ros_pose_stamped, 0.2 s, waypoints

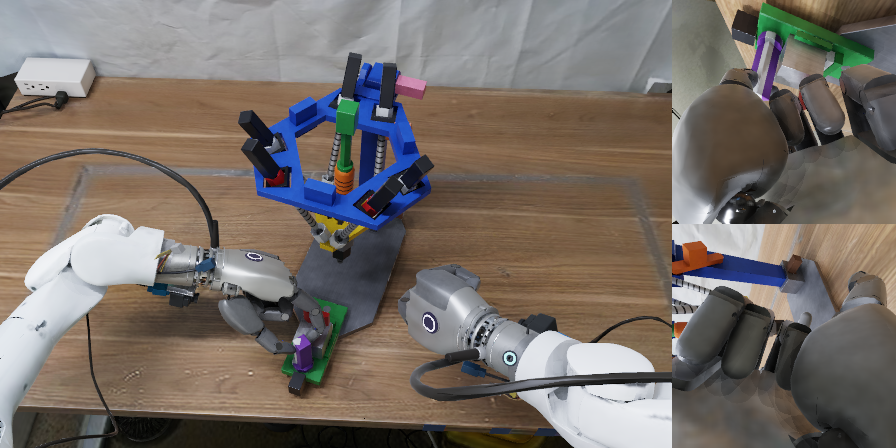R 424 -121 158, 76 -27 -59, -38 -92 -7, 54, tips -36 -135 237, -33 -200 239, -7 -141 131, 15 -145 126, 32 -144 124. L 384 75 83, -43 -41 -80, 66 -75 4, 16, tips -46 148 235, -46 173 236, -18 134 146, 1 139 144, 16 150 121. Camera 2 10 853, 61 3 -79, 5 -100 1
right_pose: {position: {x: 0.4238, y: -0.1210, z: 0.1581}, orientation: {x: 0.872, y: -0.187, z: 0.449, w: 0.056}}
right_gripper: {position: 0.0538}
right_thumb: {thumb_x: -0.0361, thumb_y: -0.1350, thumb_z: 0.2367}
right_index: {index_x: -0.0326, index_y: -0.2002, index_z: 0.2386}
right_middle: {middle_x: -0.0067, middle_y: -0.1407, middle_z: 0.1314}
right_ring: {ring_x: 0.0152, ring_y: -0.1452, ring_z: 0.1264}
right_little: {little_x: 0.0317, little_y: -0.1442, little_z: 0.1242}
left_pose: {position: {x: 0.3845, y: 0.0748, z: 0.0835}, orientation: {x: 0.891, y: 0.328, z: -0.288, w: 0.126}}
left_gripper: {position: 0.0157}
left_thumb: {thumb_x: -0.0461, thumb_y: 0.1483, thumb_z: 0.2349}
left_index: {index_x: -0.0455, index_y: 0.1727, index_z: 0.2358}
left_middle: {middle_x: -0.0175, middle_y: 0.1344, middle_z: 0.1460}
left_ring: {ring_x: 0.0013, ring_y: 0.1385, ring_z: 0.1435}
left_little: {little_x: 0.0161, little_y: 0.1497, little_z: 0.1214}

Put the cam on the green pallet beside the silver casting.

right_pose: {position: {x: 0.4239, y: -0.1212, z: 0.1582}, orientation: {x: 0.872, y: -0.187, z: 0.449, w: 0.057}}
right_gripper: {position: 0.0563}
right_thumb: {thumb_x: -0.0360, thumb_y: -0.1351, thumb_z: 0.2367}
right_index: {index_x: -0.0326, index_y: -0.2001, index_z: 0.2386}
right_ring: {ring_x: 0.0152, ring_y: -0.1452, ring_z: 0.1263}
right_little: {little_x: 0.0317, little_y: -0.1441, little_z: 0.1244}
left_pose: {position: {x: 0.3835, y: 0.0747, z: 0.0793}, orientation: {x: 0.890, y: 0.329, z: -0.290, w: 0.124}}
left_gripper: {position: 0.0000}
left_thumb: {thumb_x: -0.0462, thumb_y: 0.1482, thumb_z: 0.2350}
left_index: {index_x: -0.0453, index_y: 0.1721, index_z: 0.2356}
